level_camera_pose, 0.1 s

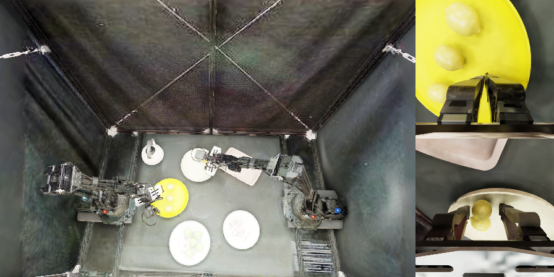R -4 1227 472, -39 87 29, -27 19 -94, 49. L -255 1236 278, 35 94 5, -86 34 -39, 0. Camera 1252, 0 89 45, 100 0 0
R499807368461587529473519406049 L436809319535594505414534461000

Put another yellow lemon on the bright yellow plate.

R499807369461587529472519406050 L434811319531595505413531461000
